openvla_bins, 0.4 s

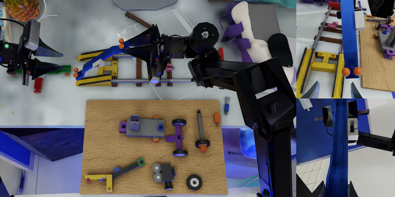R -52 -125 787, -100 3 -9, 8 80 -59, 22. L -233 -99 828, 93 10 36, 10 87 -48, 32. Camera 855, 1 -37 -93

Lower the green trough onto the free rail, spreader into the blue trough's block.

136 132 134 93 136 135 0 95 128 146 136 98 145 96
